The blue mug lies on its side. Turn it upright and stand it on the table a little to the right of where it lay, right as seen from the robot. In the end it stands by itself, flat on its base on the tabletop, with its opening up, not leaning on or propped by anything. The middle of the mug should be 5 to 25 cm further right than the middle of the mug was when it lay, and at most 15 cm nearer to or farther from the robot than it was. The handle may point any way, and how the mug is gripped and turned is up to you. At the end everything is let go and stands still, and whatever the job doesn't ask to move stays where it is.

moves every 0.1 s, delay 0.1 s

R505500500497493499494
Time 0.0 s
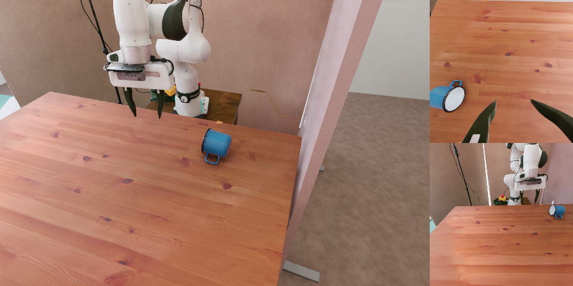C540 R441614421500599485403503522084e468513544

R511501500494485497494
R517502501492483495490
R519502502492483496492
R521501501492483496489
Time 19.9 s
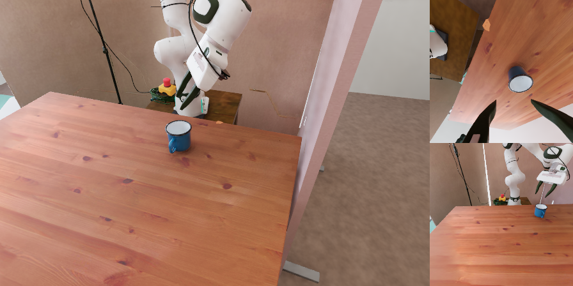C540 R467604428443581485526500403083e456512541

hold
hold
hold
hold
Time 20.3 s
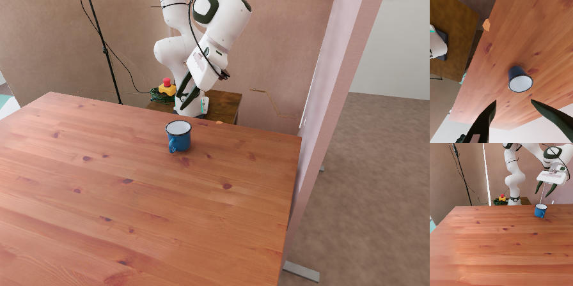C540 R467604428444581484526500403083e456512541

hold
hold
hold
hold
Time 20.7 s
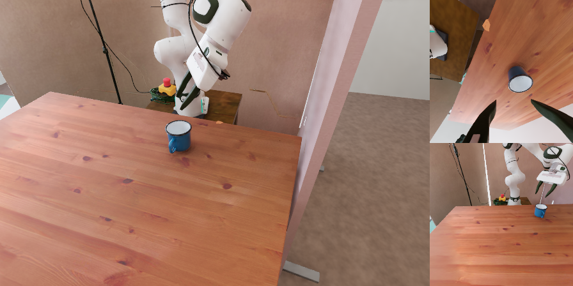C540 R467604428444581485526500403083e456512541

hold
hold
hold
hold
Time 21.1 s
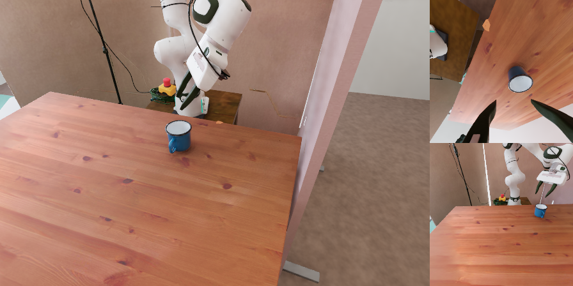C540 R467604428444581485526500403083e456512541

done
